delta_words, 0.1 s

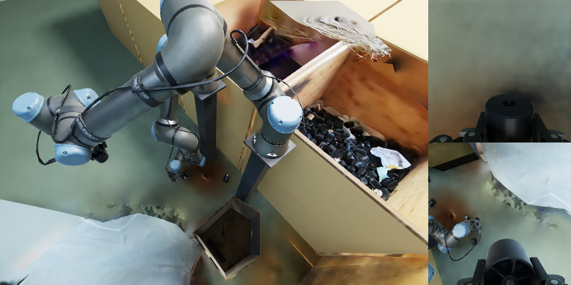R -464 712 347, 8 100 -1, -90 7 -44, 47. L -258 1585 578, 4 99 12, -58 -8 81, 47. Camera 1674, 0 87 49, 100 0 0

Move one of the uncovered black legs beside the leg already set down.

R right 0 close 40 L right 2 up 1 near 4 tipaway 0 close 40
